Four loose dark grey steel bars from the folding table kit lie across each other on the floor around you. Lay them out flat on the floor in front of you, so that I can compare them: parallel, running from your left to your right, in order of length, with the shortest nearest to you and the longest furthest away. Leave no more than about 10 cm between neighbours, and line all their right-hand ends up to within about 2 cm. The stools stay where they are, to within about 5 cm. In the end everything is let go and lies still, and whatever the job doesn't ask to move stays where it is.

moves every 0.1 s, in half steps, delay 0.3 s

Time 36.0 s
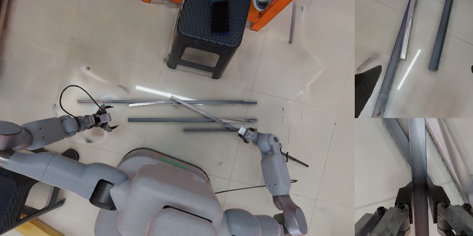C592 R610847225486599508543498590018e626729139 L433814249555582514525500403102e379664228

R358496554500478500490
R360496553500478500490e446558570
R357496552501478502490e441556572
R358498549499480503490
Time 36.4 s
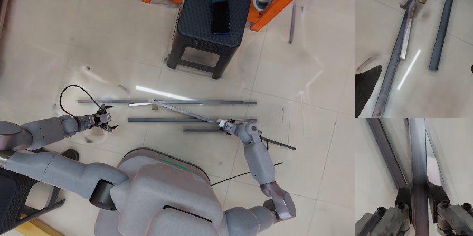C592 R583847236485599505530500595018e620740151 L433814249555582514525500403102e379664228

R367504546498480501490
R371508544500482500490
R385520536500482500490
R398532531499484498490
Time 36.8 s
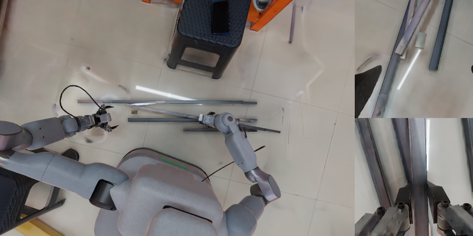C592 R554847246483599502516501599018e608750165 L433814249555582514525500403102e379664228

R424542525499488498490
R437548521499490498490
R462548513499492498490
R478544509e458514513
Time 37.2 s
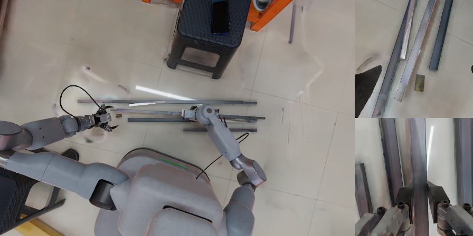C592 R532851252483599500504501600018e595755179 L433814249555582514525500403102e379664228

R491532504e471510503
R491522499
R494510500
R494502502
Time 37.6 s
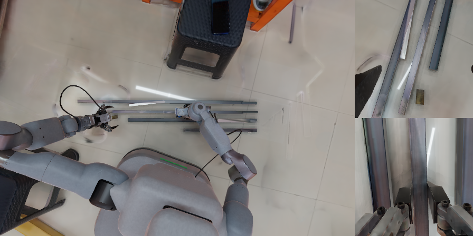C592 R525860255484599499500501600018e587758183 L433814249555582514525500403102e379664228

R493498503
R493498503
R493498503
R494498502
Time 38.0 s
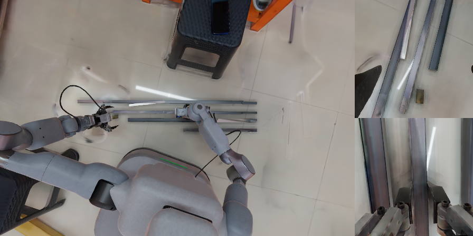C592 R525862255484599499501501600018e585759183 L433814249555582514525500403102e379664228

hold
hold
hold
R500498500500498500529
